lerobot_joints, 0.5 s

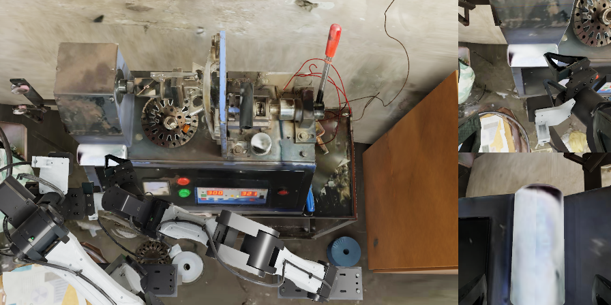R joints 71 128 82 13 26 -52, 264 294 64, 66 56 -50, 59 2 80, 77. L joints 47 61 78 -83 25 42, 188 329 274, 56 -2 -83, 0 -100 2, 83. Camera 6 -4 1342, 24 0 -97, 2 -100 0
{"right_j1.pos": 70.6, "right_j2.pos": 128.4, "right_j3.pos": 81.7, "right_j4.pos": 12.9, "right_j5.pos": 26.0, "right_j6.pos": -51.7, "right_grip.pos": 79, "left_j1.pos": 47.3, "left_j2.pos": 61.1, "left_j3.pos": 78.3, "left_j4.pos": -83.4, "left_j5.pos": 24.9, "left_j6.pos": 41.6, "left_grip.pos": 85}

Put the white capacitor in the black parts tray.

{"right_j1.pos": 70.4, "right_j2.pos": 129.4, "right_j3.pos": 81.7, "right_j4.pos": 11.6, "right_j5.pos": 30.9, "right_j6.pos": -51.8, "right_grip.pos": 78, "left_j1.pos": 47.3, "left_j2.pos": 61.1, "left_j3.pos": 78.3, "left_j4.pos": -83.4, "left_j5.pos": 24.9, "left_j6.pos": 41.6, "left_grip.pos": 86}
